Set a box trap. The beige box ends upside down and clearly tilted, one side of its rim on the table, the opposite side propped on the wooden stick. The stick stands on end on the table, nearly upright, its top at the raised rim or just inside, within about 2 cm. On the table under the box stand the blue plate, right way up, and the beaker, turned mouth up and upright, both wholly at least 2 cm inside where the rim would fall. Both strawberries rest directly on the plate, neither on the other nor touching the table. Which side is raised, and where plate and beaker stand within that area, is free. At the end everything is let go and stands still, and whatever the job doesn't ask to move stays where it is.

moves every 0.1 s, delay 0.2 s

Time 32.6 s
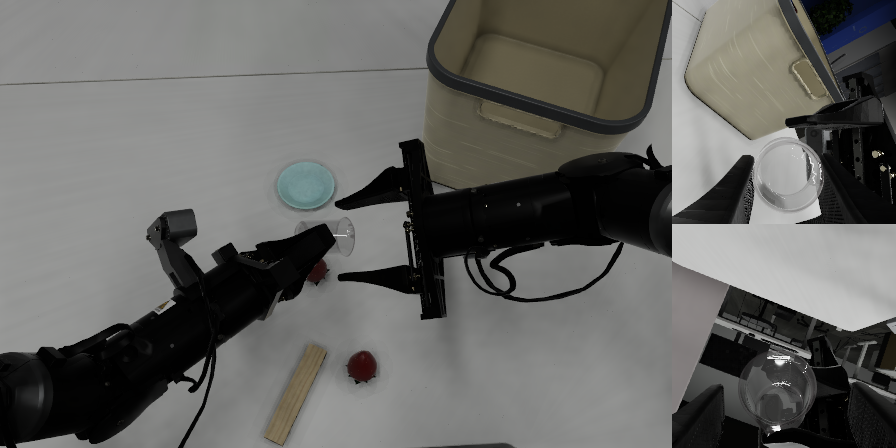C559 R501623318409542507509535407064 L496621319573515566544415471035

R496499504502501499482
R497500500501500499495 L499499501
R497500500501500499495 L499499501
R497500500501500499495 L499499501
R497500500501500499505 L499499501500500500521
R497500500 L499499501500500500521
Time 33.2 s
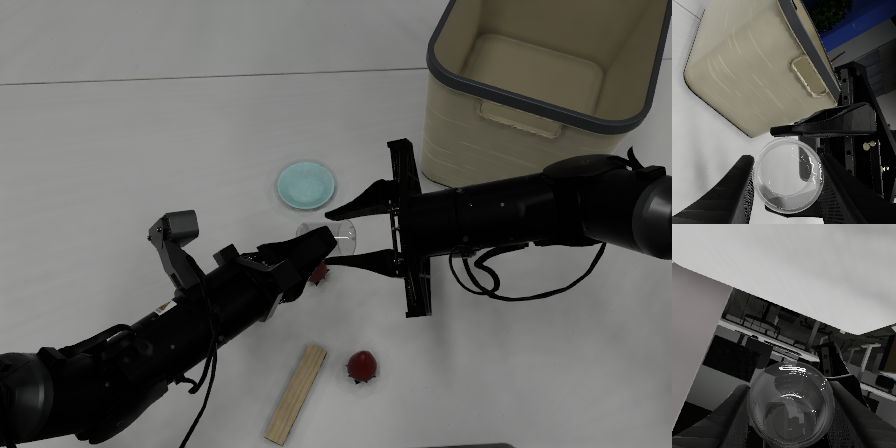C559 R499624319410542508508535407038 L497621318574515566544415470035

L499499501500500500513
R501499502
R502499503
R502499502
hold
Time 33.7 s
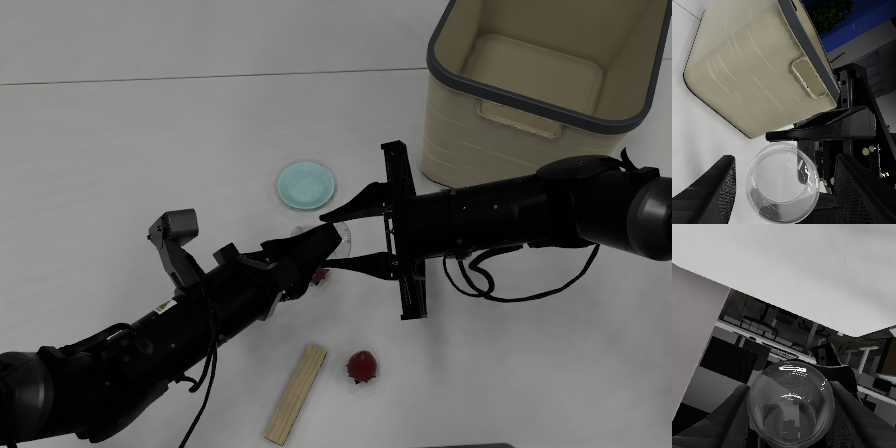C559 R498624318410543508509536407038 L497621318574515566544415470055

R506500501 L493499494
R510501502 L488498489
R513501502 L485500486
R510501499 L488503489
R508501496 L490502490
R507501494 L491501490
R507501494 L491501490
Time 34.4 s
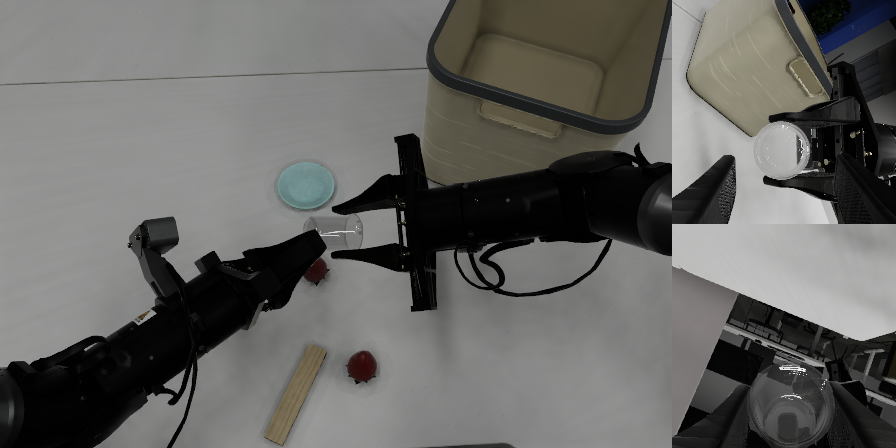C559 R501624321410543510507537407038 L493620316574515566544415470055

R507501494 L491502491
R507501494 L492502492
R507501494 L492502491
R507500494 L492502492
R505500494 L495502494
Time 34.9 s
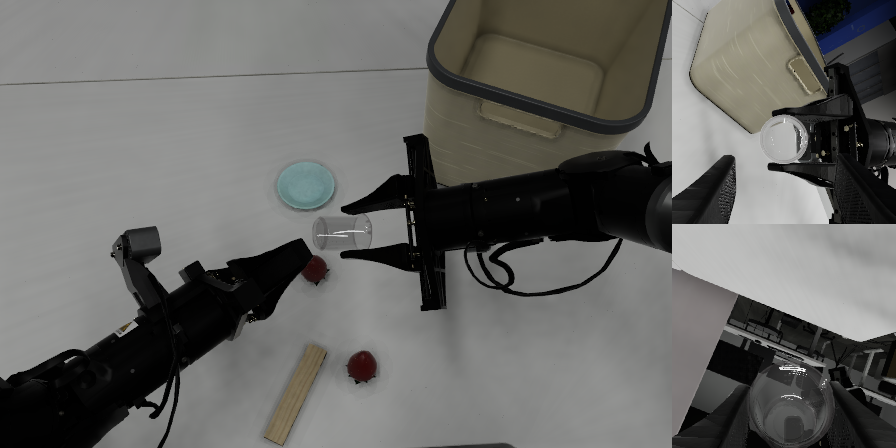C559 R504625321410543510507536407038 L490619313574515566544415470055

R503499494 L497502496
R502499494 L498502496
R501499494 L498503497
R501499494 L498504497
R501499494 L498504497
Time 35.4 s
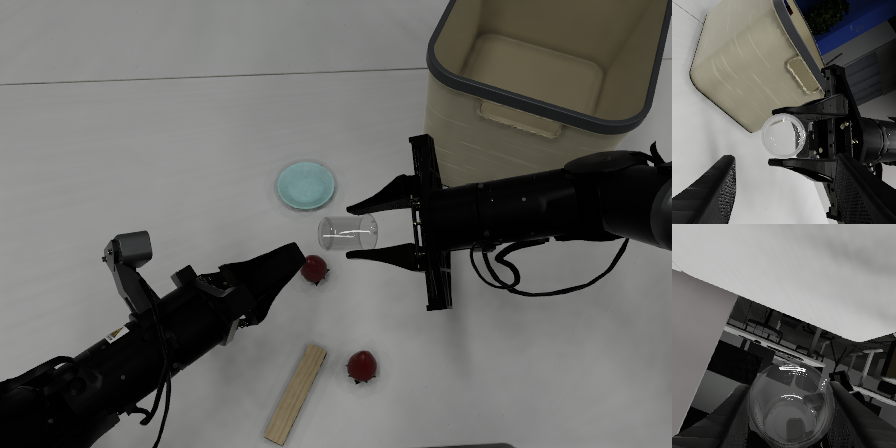C559 R505625321410543510507536407038 L489618312574514566544415470055

R501499495 L499503498
R501499496 L499502499
R501499498
hold
hold
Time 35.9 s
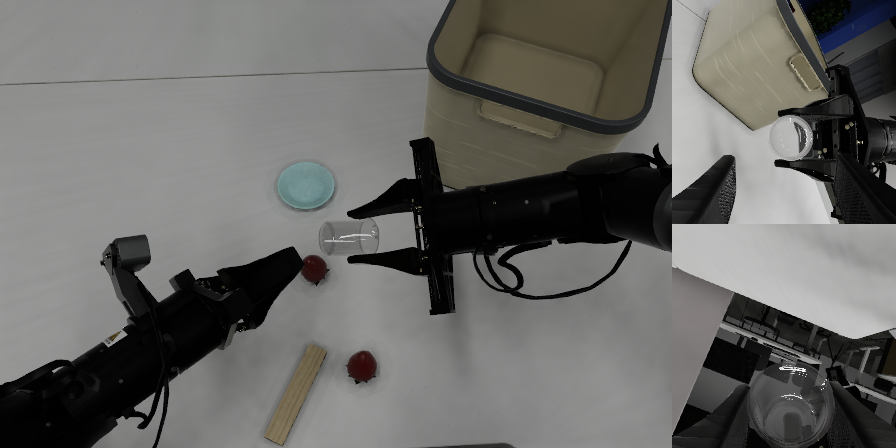C559 R505625320410542508508536407038 L488619311574515566544415470055

hold
R498499506506497497500 L503507497502502508500
R496498512513493494500 L506514494503503516500
R494497517518491491500 L509520492504505522500
R493499520520490489500 L510521492505506525500
R492501521520491488500 L510519494505507524500
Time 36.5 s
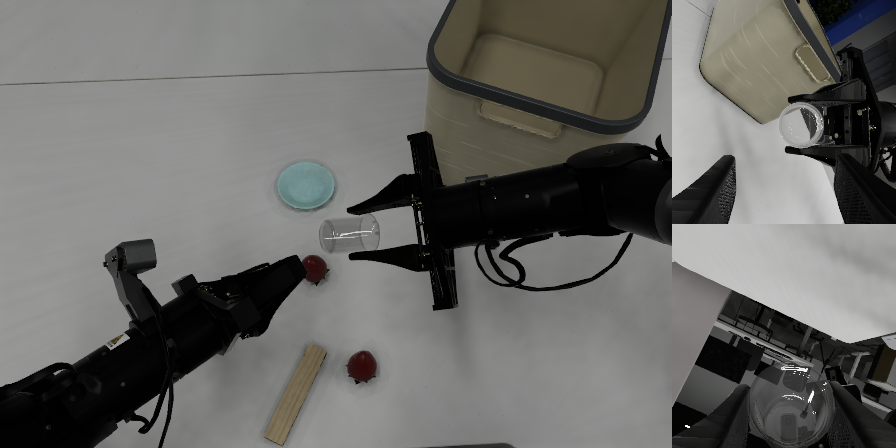C559 R505623321411544507514543411038 L489622310574521564551420468055

R492502521520491488500 L510518494505507524500
R492502522521492488500 L510518494505508524500
R492501522521492488500 L510519493504509524500
R492501523521492488500 L509519493503509523500
R492500524521492488500 L510519493503510523500
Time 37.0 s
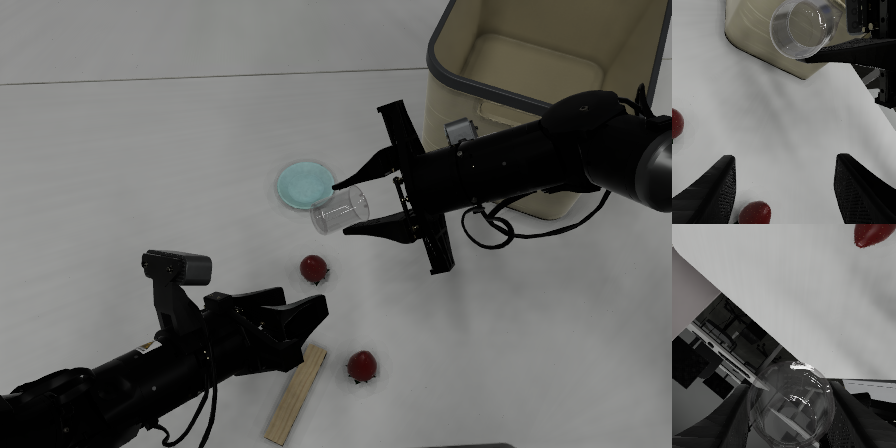C559 R503622328417554508533562428038 L493631306570541558570443456055

R492500524521492488500 L510519493502511523500
R492499525522492488500 L510521492501511523500
R492499525522492489500 L509523491500512523500
R492498525522492489500 L509524491500513523500
R491498526522492489500 L509523491499513523500
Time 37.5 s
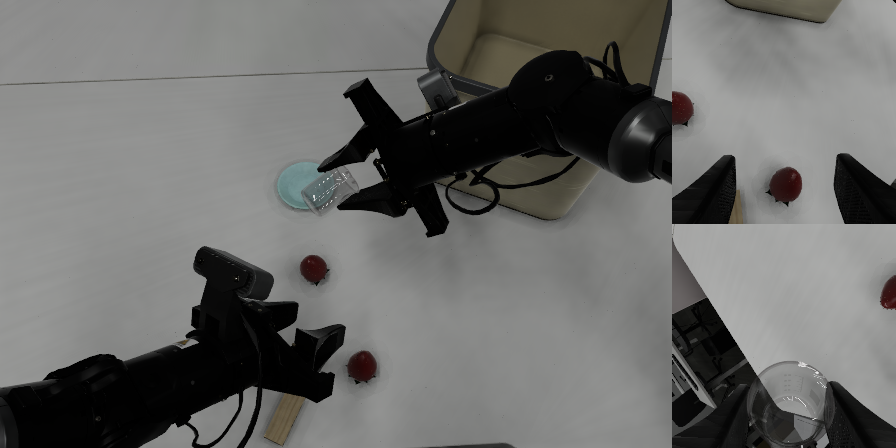C559 R500622335424564512552571453038 L496638303563559550576468443055

R491497527523492489500 L509523490499514522500
R490498528523492488500 L509523490498514522500
R489500529522492488500 L508523489497515522500
R487506531522492488500 L508522489496515522500
R485512533521492488500 L508522489496517521500
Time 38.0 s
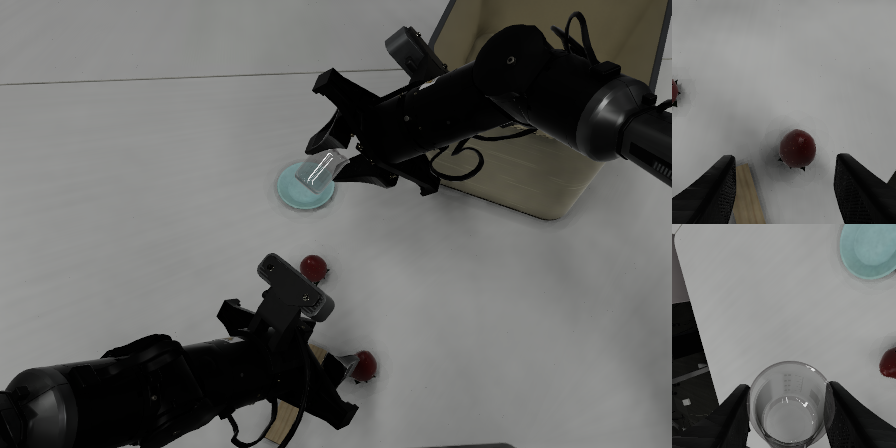C559 R498621343432571520568571481038 L500646300551576539570489430055

R484517536521491487500 L506516491496511514500
R482519537521491487500 L503509493497506508500
R482520538522491487500 L502504495498501504500
R481519538522491488500 L502502497
R481518538522491488500 L502502497
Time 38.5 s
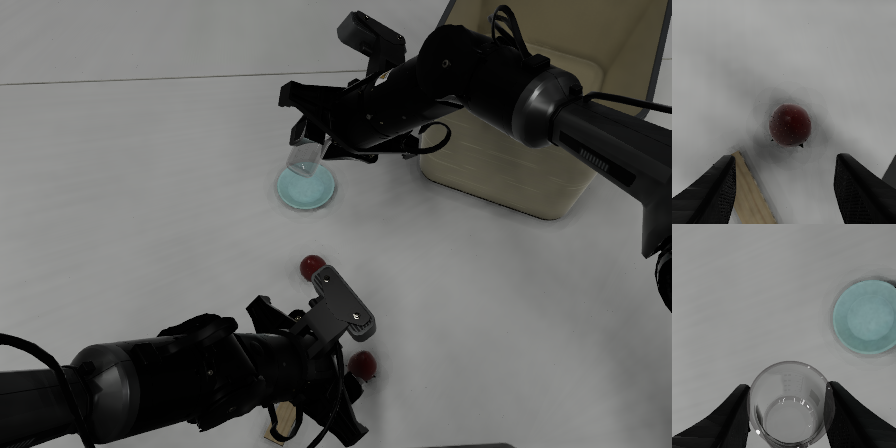C559 R493629354442576529581558508038 L501652297540586530559500419055

R480517538522490488500 L501502498
R480516538523490489500 L501502498
R479516538523490489500
R479516537523490489500
R478515537523489490500
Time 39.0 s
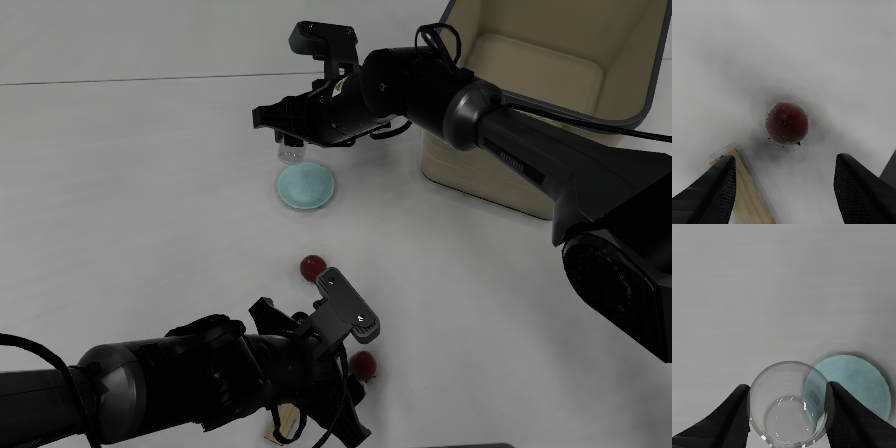C559 R488640367451578540587538532038 L502652297539587529559500419055

R478515536524489490500
R478513535523490491500
R482506525518493495500
R484506520515494497500
R485505517513495498500
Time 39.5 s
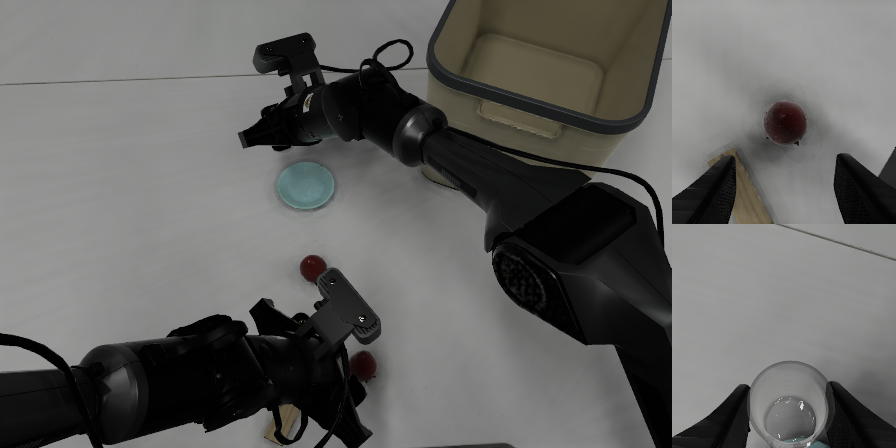C559 R482651379458574552585512551038 L502652296539588529559500419055

R485505516513495499500
R487506511510496500500
R488504508508497502500
R488501506506498503500
R489499506506499503500
